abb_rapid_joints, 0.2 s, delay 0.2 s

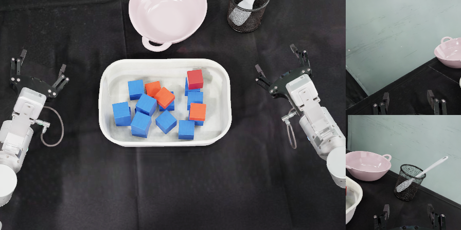R joints 10 35 -26 -82 15 -7 -1, 569 -215 99, 93 33 -16, 37 -87 32, 71. L joints -12 34 27 -80 -14 -8 2, 577 246 124, 96 -27 -10, -28 -90 -34, 71. Camera 91 22 1110, 35 -2 -94, -6 -100 0
T_ROB_R: MoveAbsJ [9.8,35.0,-26.3,-81.6,15.4,-6.9,-0.8], vmax, fine, tool0;
T_ROB_R: g_MoveTo 71.4;
T_ROB_L: MoveAbsJ [-12.0,33.9,26.7,-79.7,-14.0,-8.0,1.9], vmax, fine, tool0;
T_ROB_L: g_MoveTo 71.4;

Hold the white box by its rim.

T_ROB_R: MoveAbsJ [6.1,35.0,-23.4,-95.8,22.3,12.8,-6.1], vmax, fine, tool0;
T_ROB_R: g_MoveTo 23.8;
T_ROB_L: MoveAbsJ [-11.8,41.0,27.2,-89.3,-16.1,4.7,-5.8], vmax, fine, tool0;
T_ROB_L: g_MoveTo 56.3;
